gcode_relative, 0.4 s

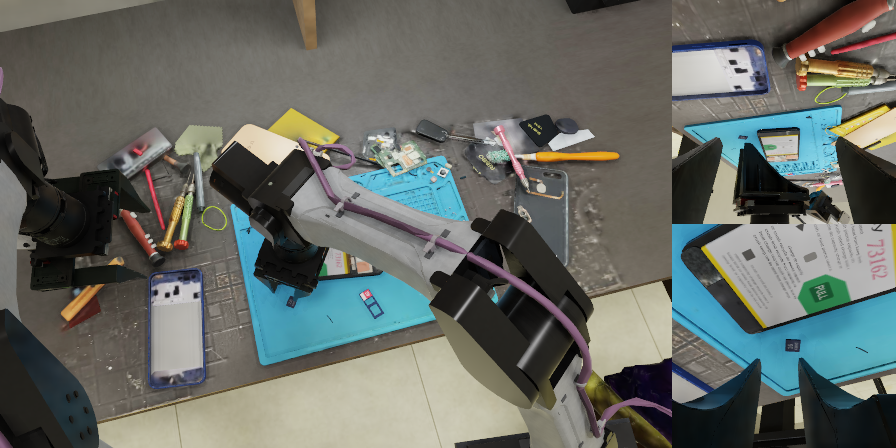R 266 75 36, 3 4 -100, -46 -89 -5, 27. L 329 256 104, 3 -16 -99, 100 -8 5, 86. Camera 50 38 809, 36 -5 -93, -13 -99 0

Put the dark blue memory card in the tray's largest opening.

T1 G91 G1 X-0.5 Y-0.4 Z-4.1 A0.0 B0.5 C0.0 S28.3
T2 G91 G1 X0.0 Y0.0 Z0.0 A0.0 B0.0 C0.0 S86.9
